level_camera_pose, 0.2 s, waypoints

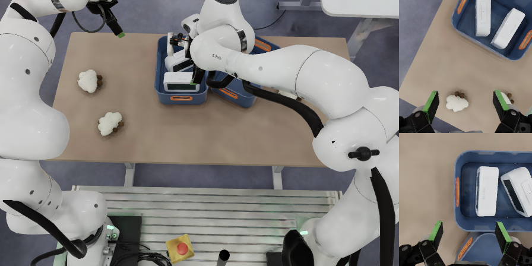R -16 940 691, -25 97 0, 0 0 100, 82. L -272 842 804, 22 97 13, 50 0 -87, 82. Camera 1118, 0 90 44, 100 0 0
R496735423475597500500500600082 L432711451522597513550500413082

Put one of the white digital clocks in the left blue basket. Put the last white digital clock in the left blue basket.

done
